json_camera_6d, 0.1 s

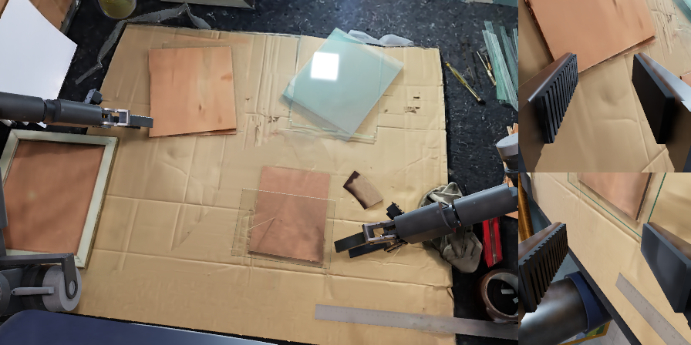R 167 145 927, -82 36 44, 55 30 78, 52. L -254 -106 1048, 71 4 70, 70 1 -72, 39. Camera 975, 0 -44 -90
{"right": {"position": [0.167, 0.145, 0.927], "rotation": [-0.146, -0.886, 0.440, 0.549, 0.297, 0.781], "gripper": 0.052}, "left": {"position": [-0.254, -0.106, 1.048], "rotation": [0.033, -0.999, 0.024, 0.699, 0.006, -0.715], "gripper": 0.039}}

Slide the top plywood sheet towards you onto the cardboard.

{"right": {"position": [0.167, 0.145, 0.927], "rotation": [-0.147, -0.886, 0.439, 0.550, 0.296, 0.781], "gripper": 0.054}, "left": {"position": [-0.247, -0.117, 1.053], "rotation": [0.053, -0.998, -0.034, 0.725, 0.061, -0.686], "gripper": 0.044}}
